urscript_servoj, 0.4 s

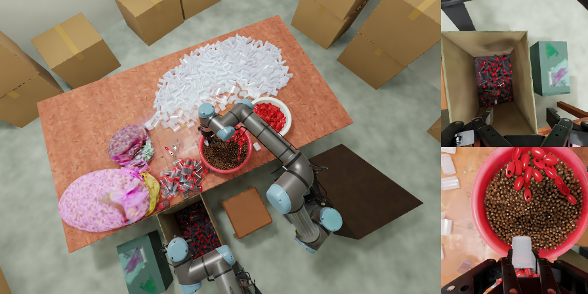R joints 93 -46 44 -82 -82 -84, 752 -98 211, -11 13 -99, -99 6 12, 35. L joints 73 -101 117 -107 -78 6, 438 370 217, 8 19 -98, 37 91 21, 87. Camera 419 96 1349, 22 -19 -96, -66 -75 0
servoj([1.6252, -0.7985, 0.7612, -1.4345, -1.4326, -1.4598]) # right
rq_move(154) # right
servoj([1.2794, -1.7611, 2.0419, -1.8721, -1.3613, 0.0976]) # left
rq_move(1) # left

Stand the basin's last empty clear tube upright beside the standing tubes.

servoj([1.5816, -0.8197, 0.7607, -1.4539, -1.2928, -1.4473]) # right
rq_move(219) # right
rq_move(0) # left
